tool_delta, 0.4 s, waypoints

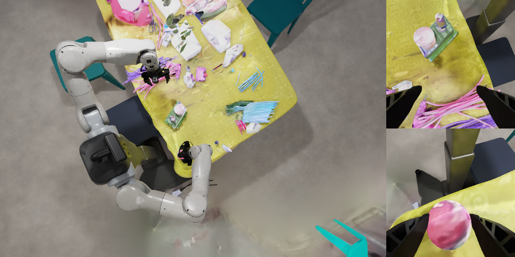R -59 1383 -17, -49 87 -8, -17 0 99, 57. L -182 1187 391, 5 96 -27, -99 0 -17, 82. Camera 1429, 1 99 11, 100 -1 0

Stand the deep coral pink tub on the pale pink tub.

R524604408478500538490 L500500500500500500501
